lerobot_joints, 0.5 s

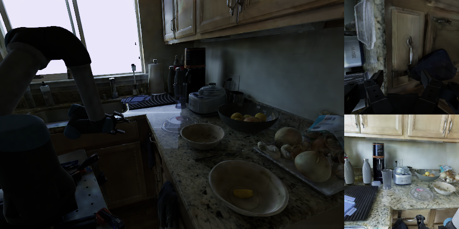R joints -124 -34 112 -194 -146 150, 384 440 -1, 82 -27 -50, -48 15 -87, 66. Camera 98 -480 424, 53 77 -37, 81 -58 -4
{"j1.pos": -124.0, "j2.pos": -34.0, "j3.pos": 112.5, "j4.pos": -193.7, "j5.pos": -146.2, "j6.pos": 150.3, "grip.pos": 77}

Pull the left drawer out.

{"j1.pos": -134.5, "j2.pos": -17.0, "j3.pos": 100.6, "j4.pos": -210.8, "j5.pos": -140.8, "j6.pos": 135.4, "grip.pos": 78}
